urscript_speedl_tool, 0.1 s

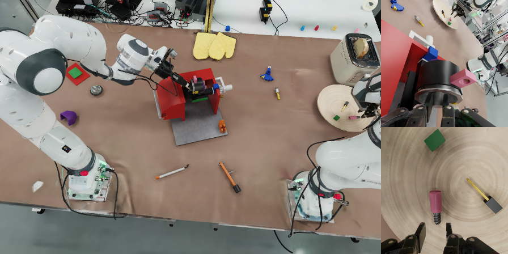R 916 1045 602, 21 98 -7, -11 10 99, 30. L 8 875 639, 81 50 -30, 19 -70 -69, 16. Camera 1110, 1 90 44, 100 -1 0

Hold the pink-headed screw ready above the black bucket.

speedl(in_tool([-0.003, -0.002, -0.002, 0.00, 0.00, 0.00]), a=5) # right
rq_move(164) # right
speedl(in_tool([0.004, 0.023, 0.006, -0.03, 0.01, -0.01]), a=5) # left
rq_move(254) # left
